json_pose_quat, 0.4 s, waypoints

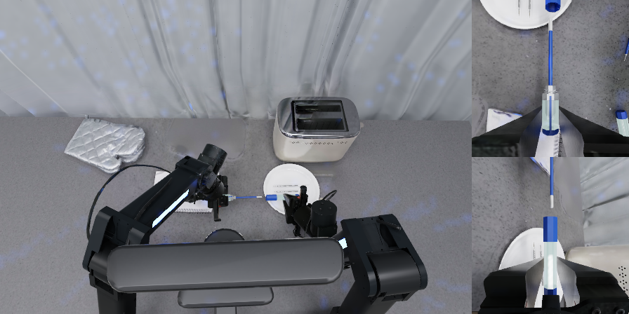R 359 -177 84, 77 35 -54, 59 -8 80, 17. L 367 8 104, 5 -28 -96, -100 1 -6, 18. Camera 70 -19 929, 47 -1 -89, -6 -100 -2
{"right": {"position": [0.359, -0.177, 0.084], "rotation": [0.191, 0.587, 0.651, 0.442], "gripper": 0.017}, "left": {"position": [0.367, 0.008, 0.104], "rotation": [0.081, 0.693, -0.706, 0.120], "gripper": 0.018}}

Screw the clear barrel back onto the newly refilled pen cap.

{"right": {"position": [0.362, -0.127, 0.089], "rotation": [0.182, 0.582, 0.649, 0.455], "gripper": 0.000}, "left": {"gripper": 0.000}}
